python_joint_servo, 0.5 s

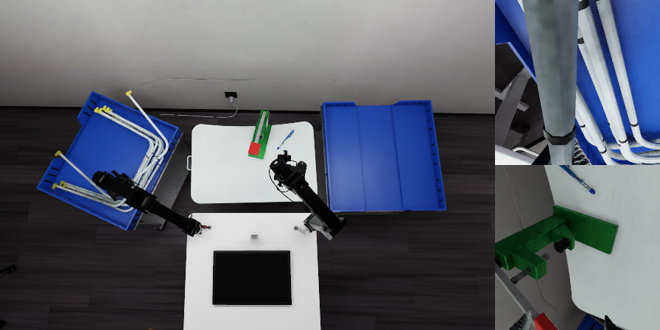R joints 42 79 88 -67 18 133, 288 -129 342, 56 8 -83, -83 16 -54, 49. L joints 62 131 109 -72 21 -69, 256 645 121, 19 -21 -96, 74 67 -1, 13. Camera 6 3 1712, 20 1 -98, -3 -100 -2
right.servo_j([0.732, 1.384, 1.529, -1.164, 0.318, 2.322])
right.gripper.move(0.049)
left.servo_j([1.076, 2.288, 1.895, -1.260, 0.368, -1.213])
left.gripper.move(0.013)

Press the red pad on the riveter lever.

right.servo_j([0.732, 1.384, 1.528, -1.164, 0.317, 2.322])
right.gripper.move(0.050)
left.servo_j([1.086, 2.465, 2.061, -1.133, 0.390, -1.621])
left.gripper.move(0.000)
